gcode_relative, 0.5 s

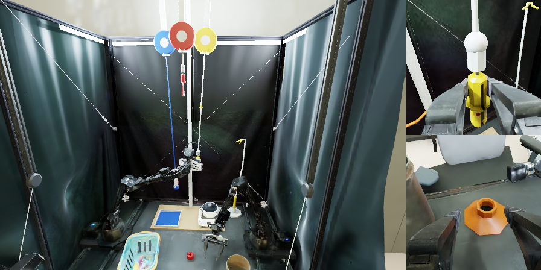R -165 -165 82, -96 20 -21, 20 98 -1, 57. L 163 -64 518, 91 -42 2, -42 -91 -3, 20. Camera -999 -168 1026, 96 6 -28, 6 -100 1

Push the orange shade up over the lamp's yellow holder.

T1 G91 G1 X8.2 Y-4.0 Z-12.7 A-0.1 B0.0 C2.9 S58.0
T2 G91 G1 X0.0 Y0.0 Z0.0 A0.0 B0.0 C0.0 S0.0
